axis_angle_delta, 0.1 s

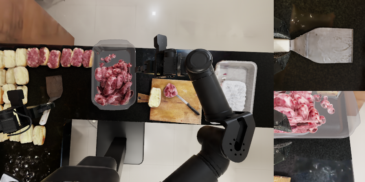R 484 -188 144, 8 43 -90, 5 -90 -43, 23. L 271 361 58, 24 4 -97, 17 -99 0, 28. Camera 336 -182 803, 5 1 -100, 4 -100 0

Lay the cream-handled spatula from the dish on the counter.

right position: 0.0 0.0 0.0; gripper: 2.8
left position: 0.1 0.0 -0.1; rotation: -0.08 -0.92 0.38 0.2; gripper: 0.0
